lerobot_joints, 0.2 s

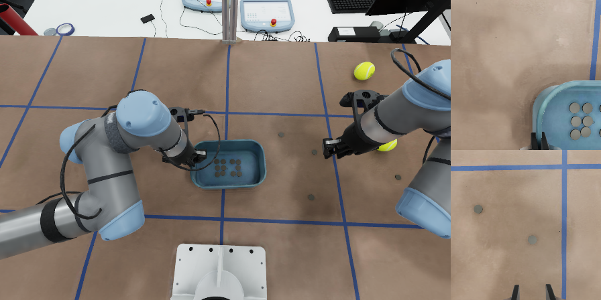R joints 39 -81 116 -86 116 61, 394 -330 120, 0 -1 -100, 1 -100 1, 35. L joints -26 -123 -100 -97 -109 -78, 372 99 68, 1 -11 -99, 7 -99 11, 7. Camera 199 -14 647, 36 1 -93, 3 -100 0
{"right_j1.pos": 39.0, "right_j2.pos": -80.7, "right_j3.pos": 115.9, "right_j4.pos": -86.5, "right_j5.pos": 116.1, "right_j6.pos": 60.6, "right_grip.pos": 40, "left_j1.pos": -25.8, "left_j2.pos": -122.5, "left_j3.pos": -100.3, "left_j4.pos": -97.1, "left_j5.pos": -108.9, "left_j6.pos": -77.9, "left_grip.pos": 9}

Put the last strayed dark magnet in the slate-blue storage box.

{"right_j1.pos": 43.4, "right_j2.pos": -91.7, "right_j3.pos": 109.3, "right_j4.pos": -70.7, "right_j5.pos": 118.8, "right_j6.pos": 57.0, "right_grip.pos": 39, "left_j1.pos": -25.8, "left_j2.pos": -122.5, "left_j3.pos": -100.3, "left_j4.pos": -97.1, "left_j5.pos": -108.9, "left_j6.pos": -77.9, "left_grip.pos": 0}
